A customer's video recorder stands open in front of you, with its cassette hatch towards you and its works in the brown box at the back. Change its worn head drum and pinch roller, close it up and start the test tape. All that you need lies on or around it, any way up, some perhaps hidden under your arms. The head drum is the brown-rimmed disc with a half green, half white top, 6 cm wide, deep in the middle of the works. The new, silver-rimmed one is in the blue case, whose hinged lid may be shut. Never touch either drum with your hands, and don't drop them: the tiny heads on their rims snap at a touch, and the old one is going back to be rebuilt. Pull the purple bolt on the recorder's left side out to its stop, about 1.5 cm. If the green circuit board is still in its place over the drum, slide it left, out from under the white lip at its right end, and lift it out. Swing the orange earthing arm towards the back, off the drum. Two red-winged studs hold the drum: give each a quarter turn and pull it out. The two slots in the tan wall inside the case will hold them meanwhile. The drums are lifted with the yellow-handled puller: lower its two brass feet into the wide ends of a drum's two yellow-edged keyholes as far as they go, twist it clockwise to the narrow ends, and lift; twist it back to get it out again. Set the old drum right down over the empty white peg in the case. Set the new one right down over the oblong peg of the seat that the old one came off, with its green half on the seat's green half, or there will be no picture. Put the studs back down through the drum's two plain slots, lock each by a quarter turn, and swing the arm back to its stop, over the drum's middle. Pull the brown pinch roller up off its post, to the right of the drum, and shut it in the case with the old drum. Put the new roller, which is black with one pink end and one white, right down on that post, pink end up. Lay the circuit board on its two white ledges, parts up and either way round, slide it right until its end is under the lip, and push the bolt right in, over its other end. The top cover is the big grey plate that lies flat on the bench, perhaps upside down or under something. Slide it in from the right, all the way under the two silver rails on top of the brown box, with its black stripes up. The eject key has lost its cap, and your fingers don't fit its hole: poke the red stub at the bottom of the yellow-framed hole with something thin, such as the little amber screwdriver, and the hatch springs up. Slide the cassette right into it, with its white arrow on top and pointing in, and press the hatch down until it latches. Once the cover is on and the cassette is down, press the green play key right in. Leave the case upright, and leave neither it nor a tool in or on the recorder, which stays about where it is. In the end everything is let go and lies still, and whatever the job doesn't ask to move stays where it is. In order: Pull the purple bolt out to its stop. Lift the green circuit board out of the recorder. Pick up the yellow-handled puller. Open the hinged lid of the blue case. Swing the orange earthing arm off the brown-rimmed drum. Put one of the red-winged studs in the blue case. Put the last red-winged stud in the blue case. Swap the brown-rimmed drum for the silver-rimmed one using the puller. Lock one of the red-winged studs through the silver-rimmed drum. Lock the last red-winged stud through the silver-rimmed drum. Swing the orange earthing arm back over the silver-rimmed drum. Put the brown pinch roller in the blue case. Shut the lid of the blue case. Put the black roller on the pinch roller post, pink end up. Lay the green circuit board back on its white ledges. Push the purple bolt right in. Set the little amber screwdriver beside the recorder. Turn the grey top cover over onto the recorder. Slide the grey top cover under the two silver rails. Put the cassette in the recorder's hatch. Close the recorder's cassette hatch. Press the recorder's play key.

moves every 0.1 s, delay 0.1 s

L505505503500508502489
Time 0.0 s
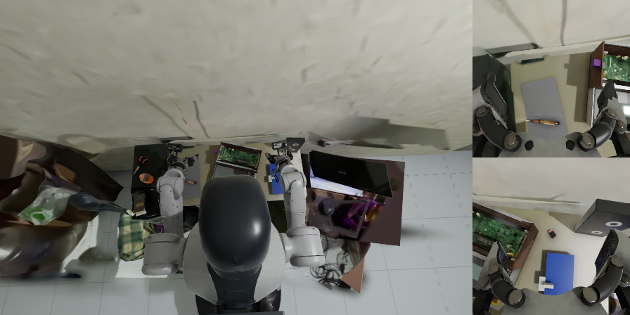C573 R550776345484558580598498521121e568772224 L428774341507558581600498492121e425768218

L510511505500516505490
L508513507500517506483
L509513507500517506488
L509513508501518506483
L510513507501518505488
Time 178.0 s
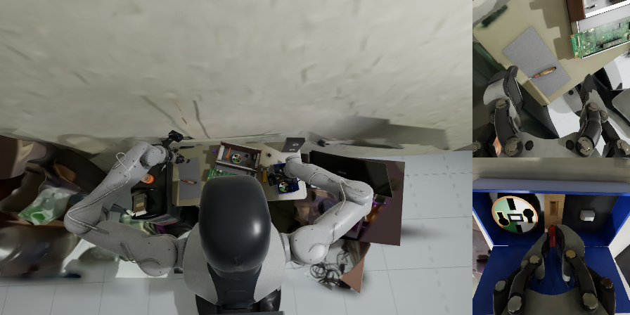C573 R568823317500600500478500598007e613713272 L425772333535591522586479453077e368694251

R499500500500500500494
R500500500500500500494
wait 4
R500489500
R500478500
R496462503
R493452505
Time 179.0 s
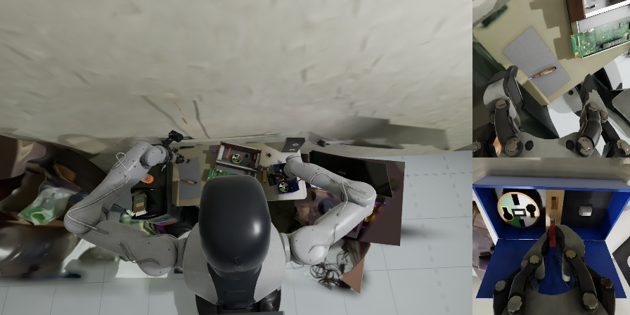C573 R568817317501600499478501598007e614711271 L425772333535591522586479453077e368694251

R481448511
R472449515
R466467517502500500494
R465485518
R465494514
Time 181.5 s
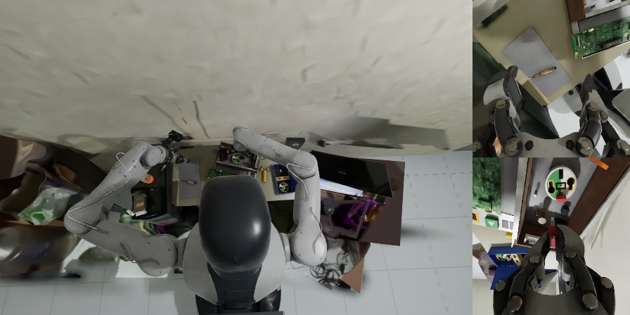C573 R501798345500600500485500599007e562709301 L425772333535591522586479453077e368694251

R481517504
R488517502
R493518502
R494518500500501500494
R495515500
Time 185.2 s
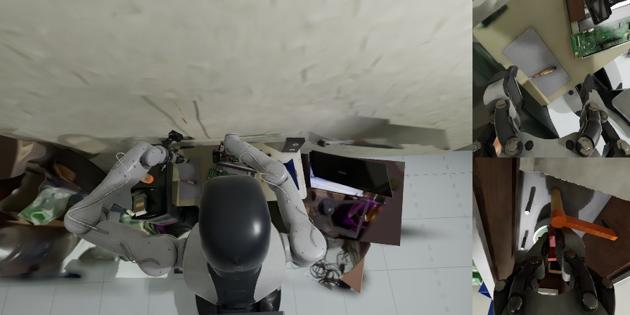C573 R491823348500600500493500600007e539726296 L425772333535591522586479453077e368694251

R499500500500520500500
R500500499500519501500
R500500499500519501500
R501500499499519500500
R501500500499519500500
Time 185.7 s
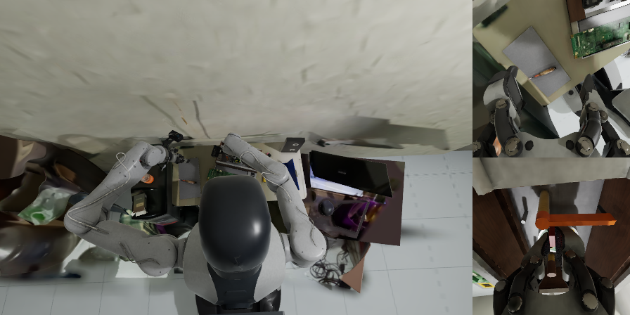C573 R491823348500600500528500596007e540727295 L425772333535591522586479453077e368694251

R500500500500519500500
R500500499500519500500
R500500499499519501500
R500500499499519501500
R501500500500520500500
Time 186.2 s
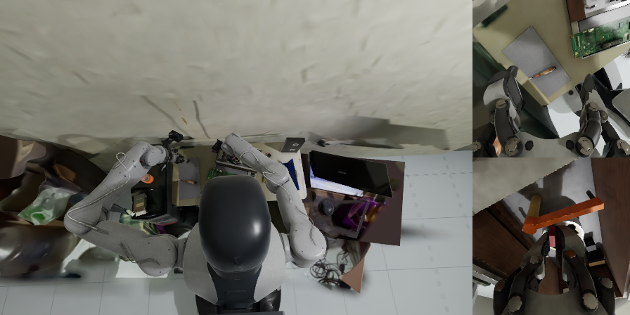C573 R491823348500600500560500580007e540729295 L425772333535591522586479453077e368694251

R501500500500520500500
R501500499499519500500
R501500499499519500500
R500500500499519500500
R499500499500519501500
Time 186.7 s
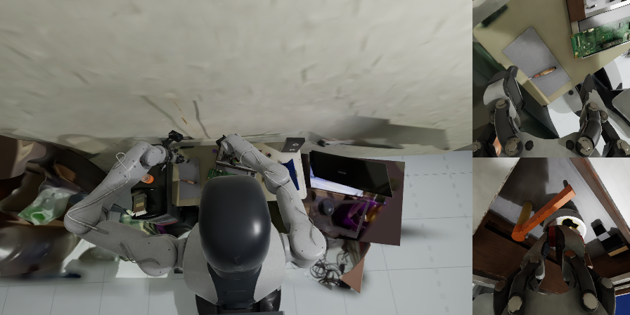C573 R492823348500600500584500554007e540730294 L425772333535591522586479453077e368694251

R499500499500519501500e504506498
R500500499499519501500
R500500499499520501500
R500499500500519500500
R500500500500511500514
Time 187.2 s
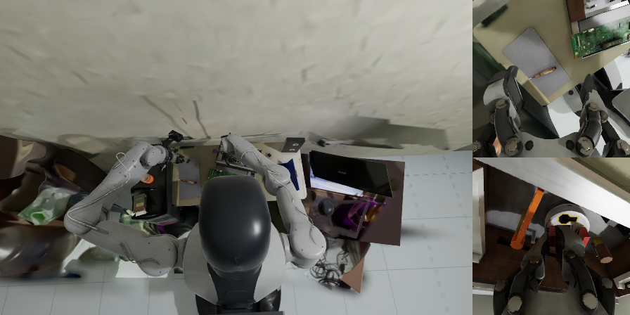C573 R491823347500600500598500521007e540732293 L425772333535591522586479453077e368694251

R500500500499503501511
R500499500499501501507
hold
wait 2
R500488500
R500477500
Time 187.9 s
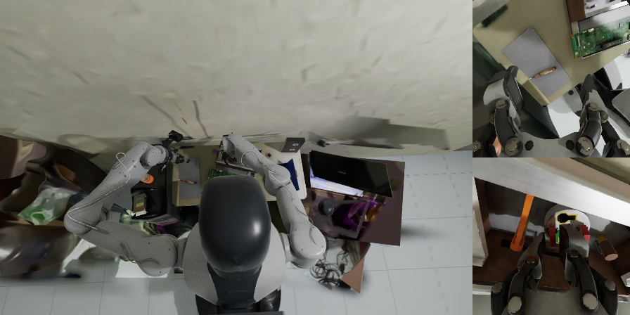C573 R491823347499600499599501515017e541732293 L425772333535591522586479453077e368694251

R501483503
R502494503
hold
hold
hold
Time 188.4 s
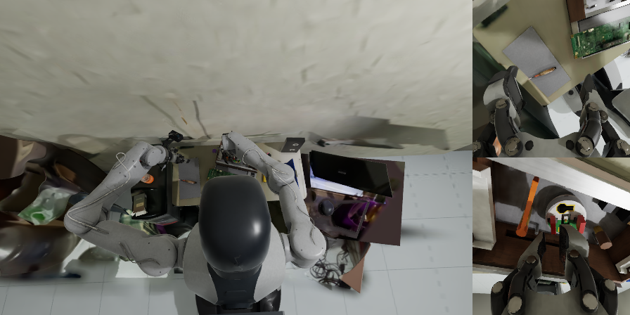C573 R491818347499600500599501515017e544730295 L425772333535591522586479453077e368694251

R500488501501494500500
R499476502501488500500
R499481505502483500500
R500492506502481500500
R500499503502481499500
R500498504502482499500
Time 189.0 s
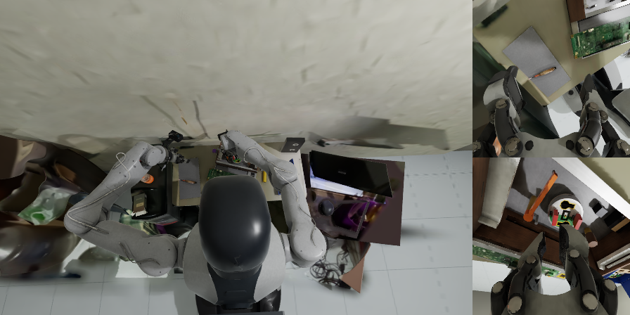C573 R490812348499600501592501540017e547726297 L425772333535591522586479453077e368694251

R498498503502481500500
R498498504502481500500
R498498503502481500500
R499498504502481500500
R499498504502480500500
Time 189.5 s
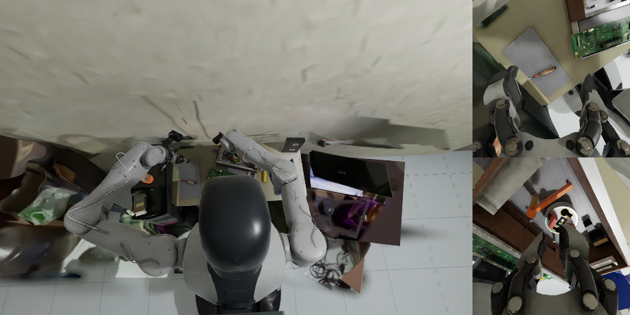C573 R489811349498600503572500569017e547725297 L425772333535591522586479453077e368694251

R500498504502481499500
R499498504502481499500
R498498504502481499500
R498498504502481499500
R498498504502481500500
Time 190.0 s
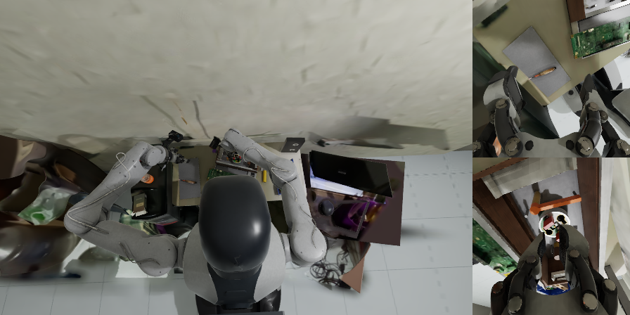C573 R489810351497600504543497590017e546723298 L425772333535591522586479453077e368694251

R498498504502481500500
R498498503503481499500
R498498503503481499500
R498498503502481499500
R499498504502481498500
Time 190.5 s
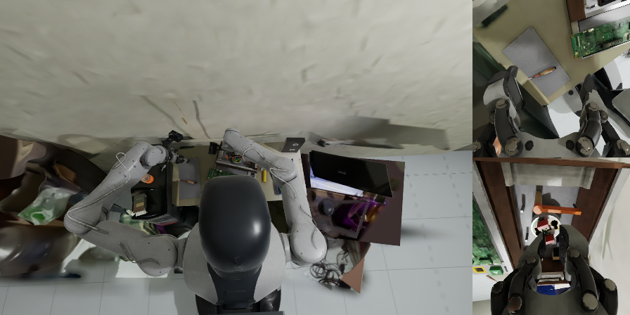C573 R487810352496600507508493599017e546721299 L425772333535591522586479453077e368694251

R498498504502481498500
R498498503502481499500
R498498504503481499500
R498498503503481499500
R499498503502481498500
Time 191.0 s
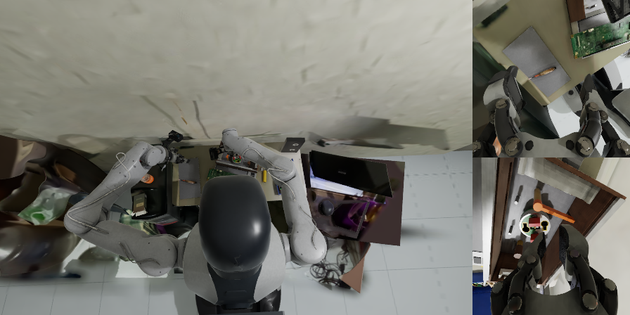C573 R486809354495599509473490596017e545718299 L425772333535591522586479453077e368694251

R499498503502481498500
R498498503503481498500
R498498502502481498500
R498498501502481498500
R499498503503481498500e493484502
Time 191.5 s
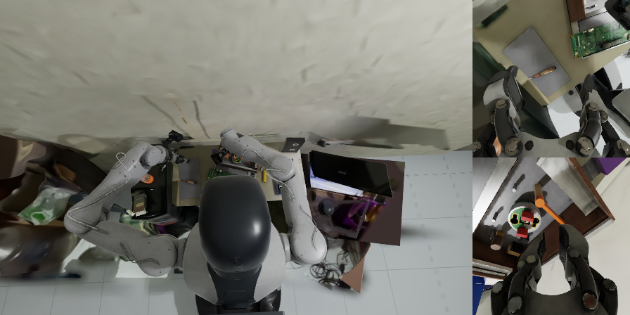C573 R485808355494599511441487580017e544716300 L425772333535591522586479453077e368694251

R499498502502481498500e491481502
R501497506504480496500
R499497505504481497500
R498497503503481498500
R499498503503481497500e488484499
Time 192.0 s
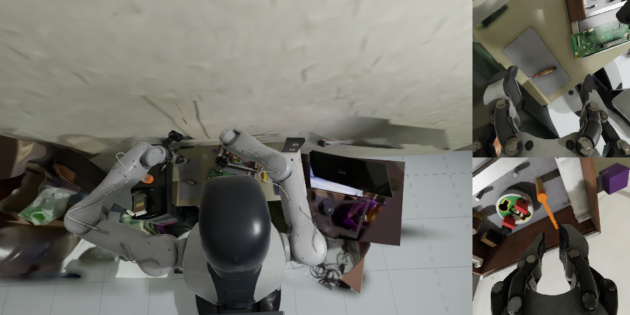C573 R484808356492599513417486554017e541709300 L425772333535591522586479453077e368694251

R499498503503481497500e486484498
R500497505504480496500
R501497503502489498500
R500499501501497499500
hold
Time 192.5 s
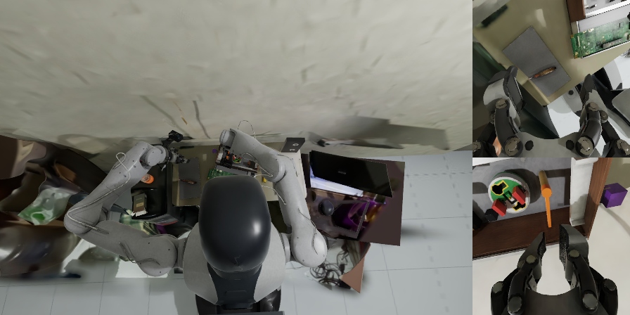C573 R484807357492599515405487529017e537705299 L425772333535591522586479453077e368694251

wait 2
R499515499
R499530498
R500524496
R500516497
R499514500
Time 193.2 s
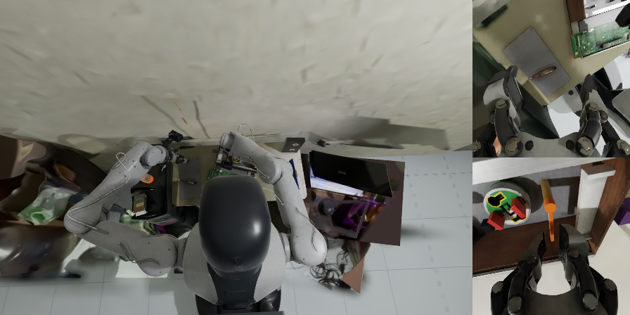C573 R484815357492598516405488529017e536710298 L425772333535591522586479453077e368694251

R502511498499508501500
R504505496498515502500
R506501497498518503500
R506501496497518503500
R505501495497517503500
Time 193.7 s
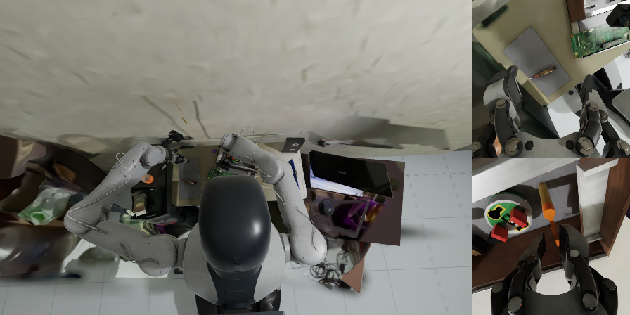C573 R485817357492598516413485548017e538714298 L425772333535591522586479453077e368694251

R505501495498518503500
R506502494497518503500
R506502493497517503500
R506502493497518503500e508497502
R505502493497518503500e507496502
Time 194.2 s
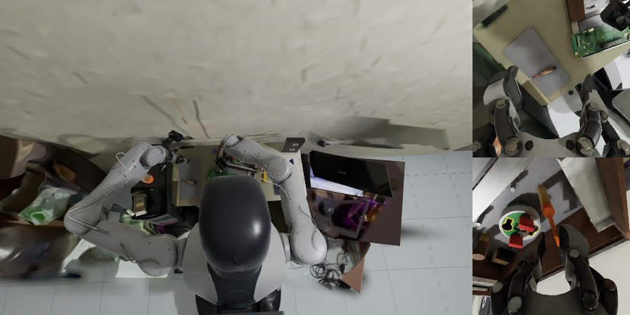C573 R487817355492599515435483574017e544716299 L425772333535591522586479453077e368694251

R506500496499516502500
R505500495499517503500
R505501494498518503500
R504501493497517503500
R503501493497517503500
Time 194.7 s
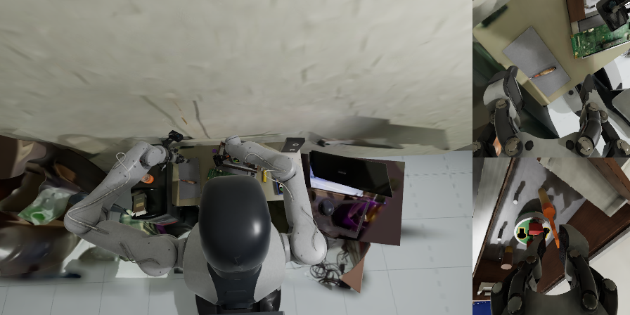C573 R489817352492598516463483591017e548715300 L425772333535591522586479453077e368694251

R503502493498518503500
R502502493498518503500
R502502492497517503500
R501502491497517503500
R501502491497517503500
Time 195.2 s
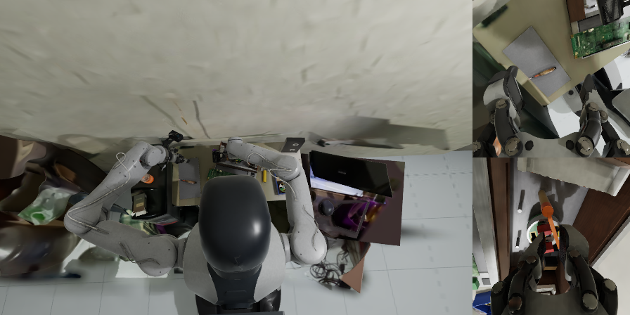C573 R490817350492598516495484599017e551717300 L425772333535591522586479453077e368694251

R501502491497517503500
R500503491498517503500
R500503493498510501500
R500503495e503507498
R501503497e503506498
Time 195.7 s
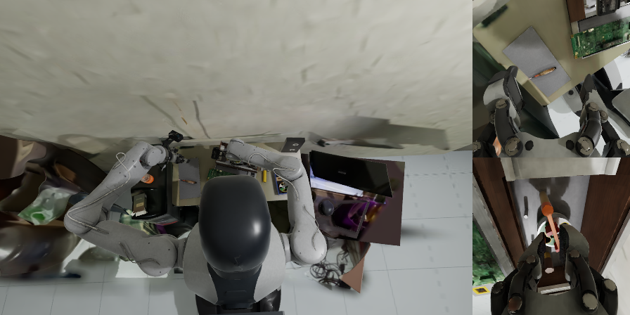C573 R490817348492598516520486597018e554719300 L425772333535591522586479453077e368694251

R500503496
R500503497
R500503497
R501503497
R501503497
R500502497
R500502497
R500502497
R500502497
R500502497
R501501499500492499500
R501500502501484498500
R501478503501488498500
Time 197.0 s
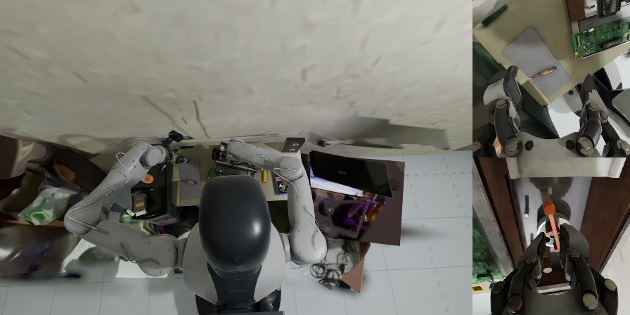C573 R490817347491599514513487598018e554719300 L425772333535591522586479453077e368694251

R501457503501495499500
R499465506
R500485506
R501497502
R500498502e501504499
